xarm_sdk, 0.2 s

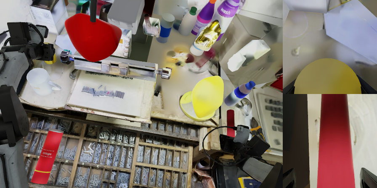R 524 -401 -97, 69 1 -72, 6 -100 5, 75. L 594 514 66, 70 16 -70, 21 -98 -1, 57. Camera 143 50 732, 50 2 -87, 26 -96 13
right.set_servo_cartesian([523.6, -400.6, -97.0, 176.0, -43.9, 6.2])
right.set_gripper_position(647)
left.set_servo_cartesian([593.8, 514.0, 65.5, -179.5, -45.8, 11.8])
left.set_gripper_position(490)

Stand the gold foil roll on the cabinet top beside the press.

right.set_servo_cartesian([529.7, -404.7, -95.3, 174.9, -44.7, 6.4])
right.set_gripper_position(646)
left.set_servo_cartesian([589.3, 510.9, 65.4, -180.2, -45.0, 12.5])
left.set_gripper_position(399)
